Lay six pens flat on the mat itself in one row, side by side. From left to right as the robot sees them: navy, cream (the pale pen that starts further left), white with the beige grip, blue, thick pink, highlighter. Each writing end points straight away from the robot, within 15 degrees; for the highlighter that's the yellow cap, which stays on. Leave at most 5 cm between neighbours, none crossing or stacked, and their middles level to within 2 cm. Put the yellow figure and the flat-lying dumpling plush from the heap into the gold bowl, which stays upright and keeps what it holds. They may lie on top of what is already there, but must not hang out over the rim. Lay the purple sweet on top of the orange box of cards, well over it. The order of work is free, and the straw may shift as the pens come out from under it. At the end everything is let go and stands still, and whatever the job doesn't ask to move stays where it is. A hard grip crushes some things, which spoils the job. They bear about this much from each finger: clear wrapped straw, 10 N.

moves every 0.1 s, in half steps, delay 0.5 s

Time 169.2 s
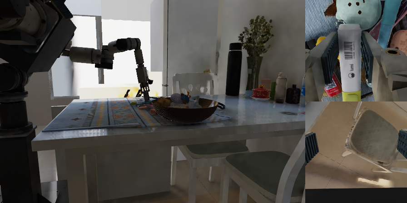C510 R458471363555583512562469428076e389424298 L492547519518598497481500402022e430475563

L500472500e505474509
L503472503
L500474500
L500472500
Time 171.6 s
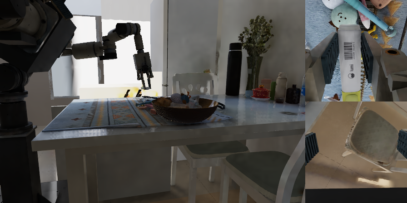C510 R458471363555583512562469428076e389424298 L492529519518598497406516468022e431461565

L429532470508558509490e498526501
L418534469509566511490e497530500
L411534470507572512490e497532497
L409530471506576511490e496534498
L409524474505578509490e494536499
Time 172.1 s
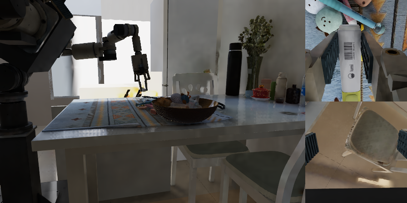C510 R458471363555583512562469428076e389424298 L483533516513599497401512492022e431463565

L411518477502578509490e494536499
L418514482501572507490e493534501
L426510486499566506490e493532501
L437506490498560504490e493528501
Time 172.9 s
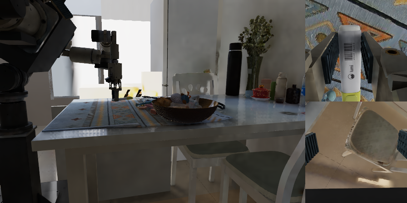C510 R458471363555583512562469428076e389424298 L446543505498600500452499588022e429477564

L500500500
hold
hold
hold
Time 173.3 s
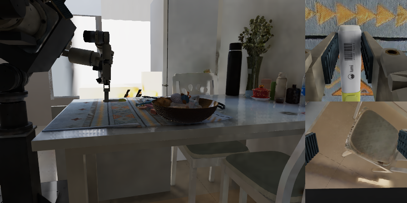C510 R458471363555583512562469428076e389424298 L437544504496600499478500598022e428481564

L500512500
L500524500
L498528501
L498518501
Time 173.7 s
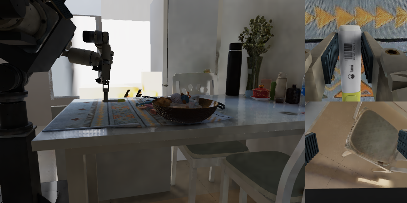C510 R458471363555583512562469428076e389424298 L437544504496600500479499598022e428482564

L500510500
L500510500e502494506
L498512501e504494507
L501512502
L500508500500498500514
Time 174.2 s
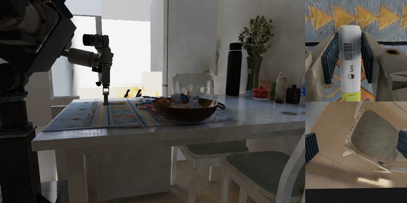C510 R458471363555583512562469428076e389424298 L437548504496600500479499598022e428483565

L500502500500500500513
L500500500500500500510
hold
hold
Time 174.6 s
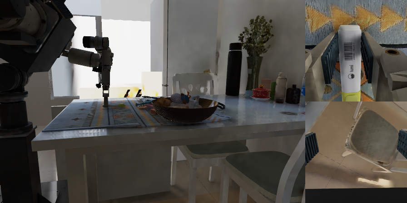C510 R458471363555583512562469428076e389424298 L437551504496600500479499598022e428483565

hold
hold
L500488500
L500476500
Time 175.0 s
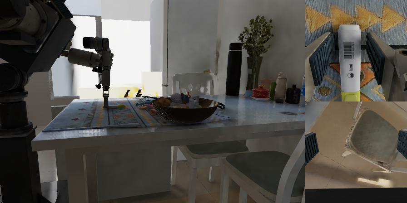C510 R458471363555583512562469428076e389424298 L437551504496600500479499598034e428483565

L500480500
L503480500500500500492
L508476501500500500492
L511474501499500498493e508468504
L508474501e509466505
L511474504
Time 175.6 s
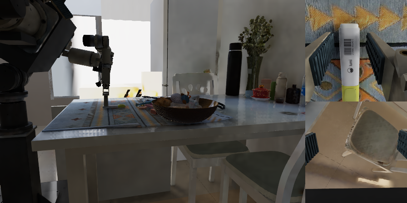C510 R458471363555583512562469428076e389424298 L437548504496600500478499598034e428481565

L510474502
L506484501
L502496499503458500500
L500498500504414502500
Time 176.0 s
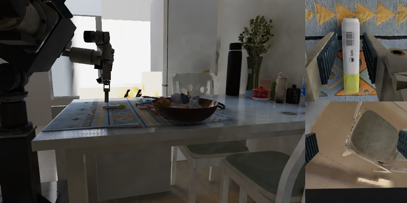C510 R458471363555583512562469428076e389424298 L439542504496600499478500598025e429477566

L500500500503406500500
L500500500503406500500e501492504
L499500498504408502500e503488503
L501500502504408502500
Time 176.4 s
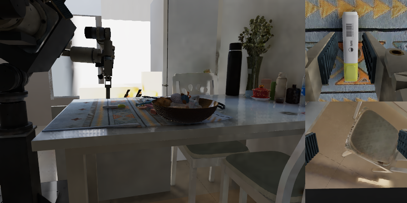C510 R458471363555583512562469428076e389424298 L440539505496600500463499593025e430474566

L500500500502450499500
L500500500500494500500
hold
hold
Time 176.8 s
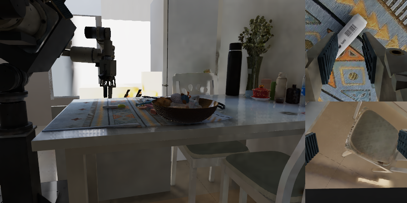C510 R458471363555583512562469428076e389424298 L440539505496600500409496542025e430474566

hold
hold
L504500499500496500500e500500500
L517500496497482497500e500500500
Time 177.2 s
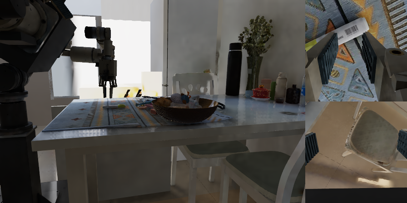C510 R458471363555583512562469428076e389424298 L440539505496600499402496522025e430474566

L536500494496466495500e500500500
L551498492496454495500e500500497
L562498493494444492500e500500497
L573498497492436491500e500500500
L581498504492430494500e499500498
L584496508491426492500e500500497
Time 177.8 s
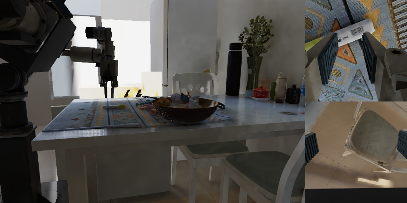C510 R458471363555583512562469428076e389424298 L445539504498600497400498507025e430474566

L584496514490426490500e500500500
L581496519489432493500e500500500
L574496524489436493500e500498497
L564496525491442492500e500500500
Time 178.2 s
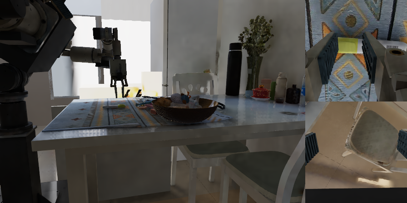C510 R458471363555583512562469428076e389424298 L461538503506600493409503458025e430474566

L553496524493454495500e500498497
L540498517495466497500e500498497
L522498511497480497500e500500500
L507500505499494498500e500502503
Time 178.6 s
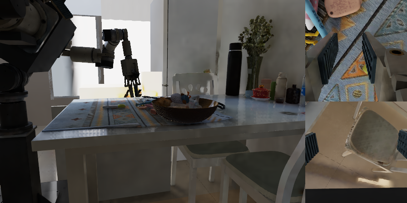C510 R458471363555583512562469428076e389424298 L479537507518598491445502417025e430474565

hold
hold
hold
hold
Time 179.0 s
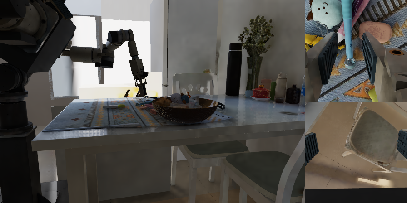C510 R458471363555583512562469428076e389424298 L488537511523597493469500405025e430474565

L503510497
L506522498
L504528499
L504528499
L504526499
L504522499
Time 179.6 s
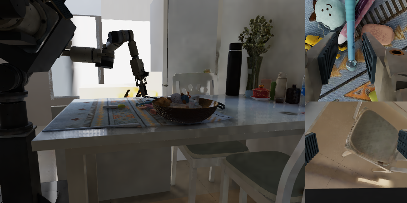C510 R458471363555583512562469428076e389424298 L488538511523597492470500405025e430474565

L504516499e502494499
L503514500e503490500
L504512502
L502512499
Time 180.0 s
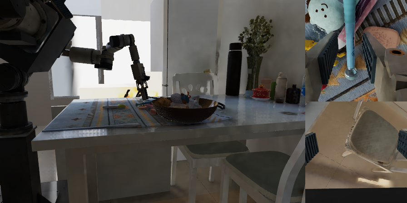C510 R458471363555583512562469428076e389424298 L490543511523597492470500405025e429476564

L502508499500500500493
L501502502500500500493
L500500500500500500487
L500500500500500500489
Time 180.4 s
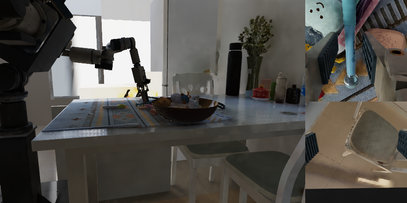C510 R458471363555583512562469428076e389424298 L490547511523597492470500405025e429477564

L500500500500500500491
L500500500500500500492
L500500500500500500495
L500500500500500500495
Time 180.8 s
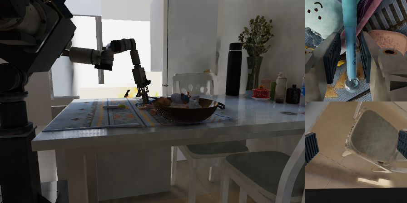C510 R458471363555583512562469428076e389424298 L491548511523597492470500405016e429477564

L500490500
L500480500
L500474500
L500472500
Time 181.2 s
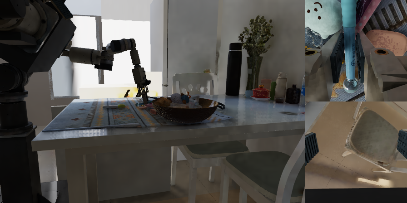C510 R458471363555583512562469428076e389424298 L491548511523597492470500405012e429477564

L502474499
L502474499
L500472500e504468502
L500472500e505466503
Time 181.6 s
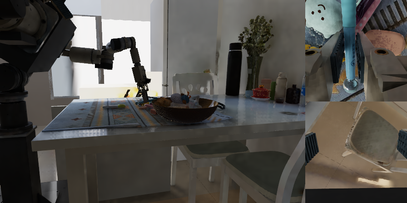C510 R458471363555583512562469428076e389424298 L490544511523597492470500405012e430475564

L504470502
L502478499
L500490500
hold
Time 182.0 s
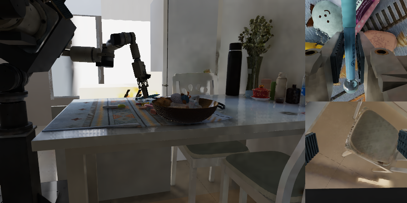C510 R458471363555583512562469428076e389424298 L490538510523597492470499405012e430471564

hold
hold
L494502499e500500500
L482506500499496506490e499504506
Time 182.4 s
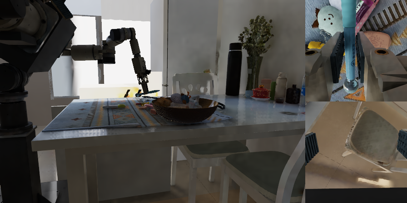C510 R458471363555583512562469428076e389424298 L490534511523597492470500405012e431467564

L466512502498490510490e500508510
L450518505496486511490e501514523
L437520508497482513490e499518527
L428520510499480514490e499520527
L423520517500478516490e497522531
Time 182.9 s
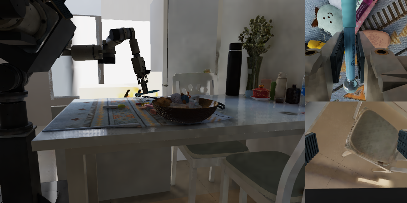C510 R458471363555583512562469428076e389424298 L489534511522597493471499404012e431468566

L418518523500476513490e495524535
L418514526502476512490e494526536
L420512529503478510490e493524532
L427510531504478507490e491524533
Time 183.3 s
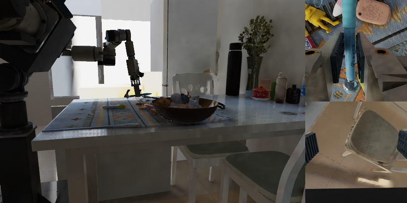C510 R458471363555583512562469428076e389424298 L475539512513599493485495401012e431471571

L436508532504480507490e491522530
L444506530502482506490e492518528
L455504527503484503490e492516525
L467504519503490500490e493512516
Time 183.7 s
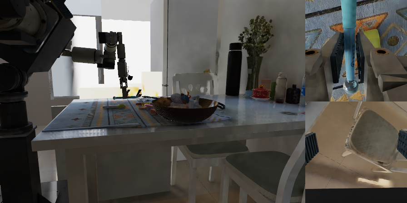C510 R458471363555583512562469428076e389424298 L456542518505600496504496400012e430476578

L482502510500494500490e496506508
L494500505e498502504
hold
hold
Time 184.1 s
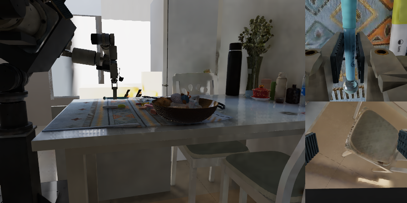C510 R458471363555583512562469428076e389424298 L444543525501600499519499402012e428480584

hold
hold
L500512500
L500524500
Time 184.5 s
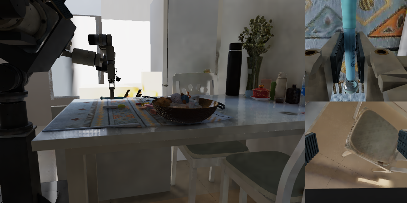C510 R458471363555583512562469428076e389424298 L442543526501600499522499402012e427482586

L500528500
L500518500
L498510501
L500512500
L500512500
L500512500
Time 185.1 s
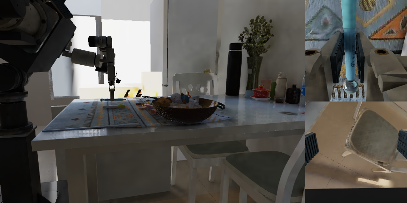C510 R458471363555583512562469428076e389424298 L442547526501600499522499402012e426483586

L500508500500502500514
L500502500501502502512
L500500500500500500510
hold
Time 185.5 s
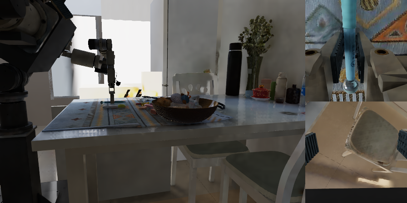C510 R458471363555583512562469428076e389424298 L441550526501600499522499402012e426485586

hold
hold
hold
L501488502
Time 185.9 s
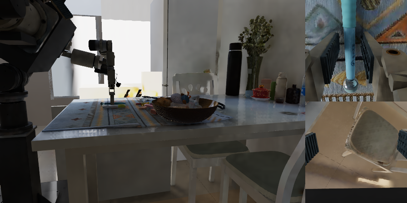C510 R458471363555583512562469428076e389424298 L441551526501600499521499402023e426486586

L501476502
L502478499
L504478499500500500537
L507476502500500500537
L510476502502500499524
L508474501502500499506
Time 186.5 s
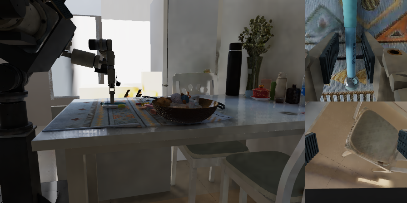C510 R458471363555583512562469428076e389424298 L441548526501600499522499402023e426484586

L508474501
L510474502
L506484501
L503496500500540500500
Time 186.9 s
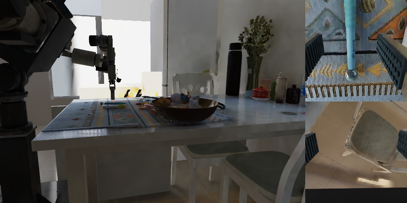C510 R458471363555583512562469428076e389424298 L443543527501600500522500402060e427481586

L500500500501578502500
L500500500501582502500
L501498502500584500500
L501498502500544500500
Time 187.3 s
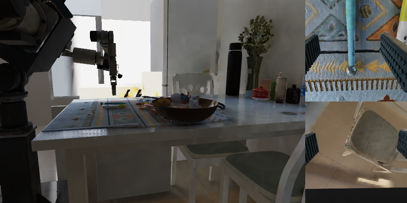C510 R458471363555583512562469428076e389424298 L444538527501600500522500402060e428478585

hold
hold
hold
L505502496499502498500e500500500
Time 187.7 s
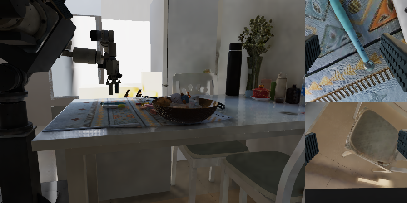C510 R458471363555583512562469428076e389424298 L444538527501600500458500409060e429476585

L520502486497504497500e501500492
L541500477495508497500e503500482
L557500469493512495500e504500476
L570502466494516492500e505500468
L583502466494518489500e505498465
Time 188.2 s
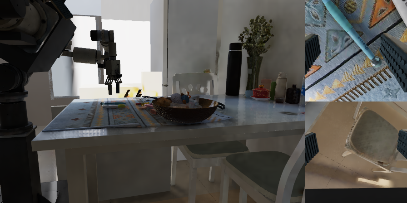C510 R458471363555583512562469428076e389424298 L445538526501600500455500410060e429476585

L590502471497518487500e504498461
L593502478499520486500e503498459
L591504485501520486500e501498460
L586504494504520483500e501498460
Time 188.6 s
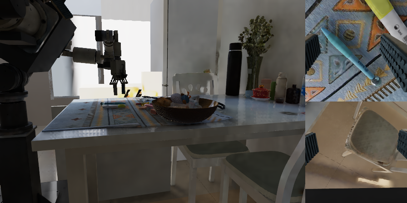C510 R458471363555583512562469428076e389424298 L457538520505600495447498415060e429476580

L581502501506520485500e499500464
L568504507507516489500e498498466
L554502510507512489500e498498473
L539500510506510492500e499500483
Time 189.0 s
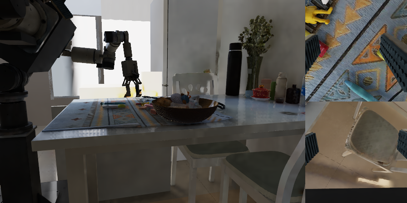C510 R458471363555583512562469428076e389424298 L478539515515599492435504424060e430475572

L521502506505506496500e498500488
L507500502e500500497
hold
hold
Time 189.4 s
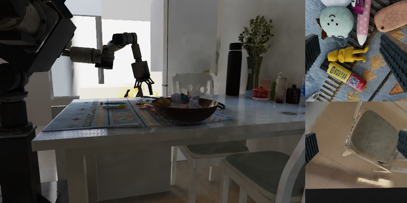C510 R458471363555583512562469428076e389424298 L494540516524597494427515434060e430475565

hold
hold
L504512499
L509522498
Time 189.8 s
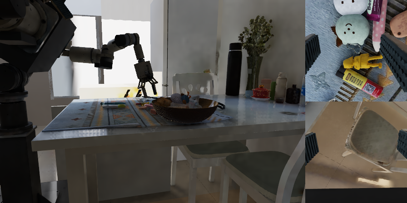C510 R458471363555583512562469428076e389424298 L497540517526596496425517436060e430475562

L512524498
L512524498
L509526498
L507520499
L510514502500512500500e503492503
L514514507500522500500e504490507
L516514510500518500500
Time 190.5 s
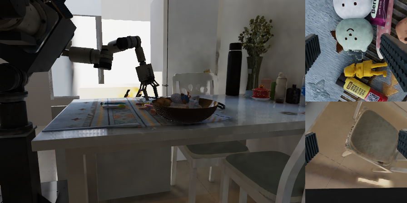C510 R458471363555583512562469428076e389424298 L499545517526596495425517436060e429476560

L512518505500514500500
L505510503500506500493
L501502502500500500486
L500502500500500500486
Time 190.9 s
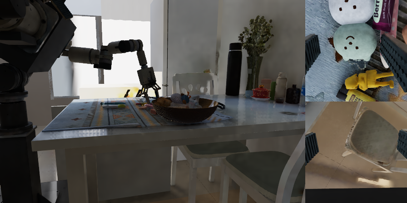C510 R458471363555583512562469428076e389424298 L502548517526596493420517443062e429476558

L500502500500500500486
L500500500500500500486
L500500500500500500486
L500500500500500500486
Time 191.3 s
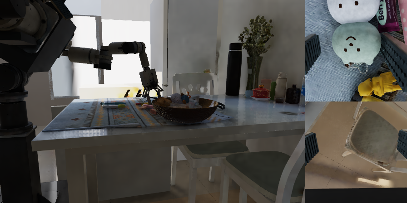C510 R458471363555583512562469428076e389424298 L503550517525596491417517447053e429476558

L500500500500500500486
L500500500500500500493
L500500500500500500493
L505492503500500500493
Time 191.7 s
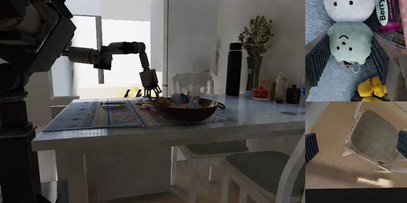C510 R458471363555583512562469428076e389424298 L503551517525596491417517447036e429476558

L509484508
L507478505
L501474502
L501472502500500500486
